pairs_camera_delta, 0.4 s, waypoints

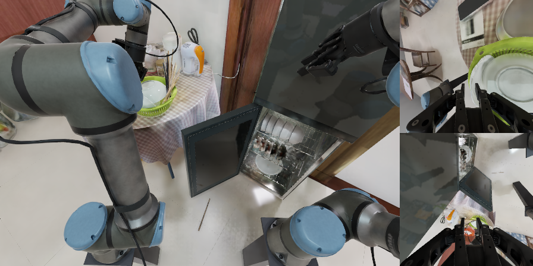R 278 -176 482, -34 12 93, -48 83 -28, 32. L -289 -188 766, -27 87 41, 48 -25 84, 30. Camera 1273, 0 -63 -78

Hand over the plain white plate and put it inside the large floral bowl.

R: position x=+0 y=+0 z=+0 grip=+1 | L: position x=-2 y=+5 z=+2 rotation rx=+0.1 ry=+0.0 rz=+0.1 grip=+1
